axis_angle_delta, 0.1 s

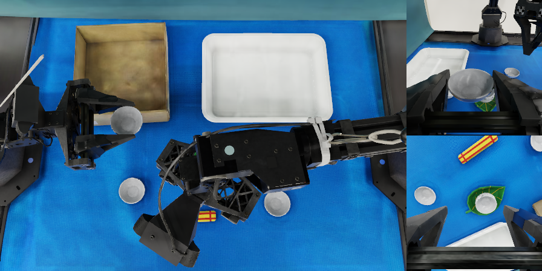R -81 -2 204, 0 0 -100, 52 86 0, 70. L 31 138 211, 10 -99 0, -99 -10 0, 53. Camera -167 5 798, 28 0 -96, 2 -100 0

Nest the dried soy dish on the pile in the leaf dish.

right position: 3.7 0.0 2.2; rotation: 0.00 0.00 1.00 10.5; gripper: 7.0
left position: -0.1 -0.4 0.0; rotation: 0.31 -0.95 -0.06 0.2; gripper: 1.2
